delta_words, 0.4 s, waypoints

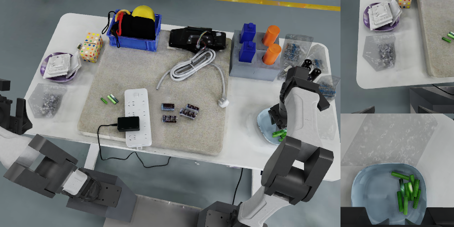R 367 819 331, 36 93 2, 30 -10 -95, 26. L -456 700 290, 14 83 55, 97 -1 -23, 73. Camera 873, 0 91 42, 100 0 0

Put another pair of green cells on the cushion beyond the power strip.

R right 15 down 7 near 5 tipaway 1 tipright 1 close 1 L right 0 tipaway 0
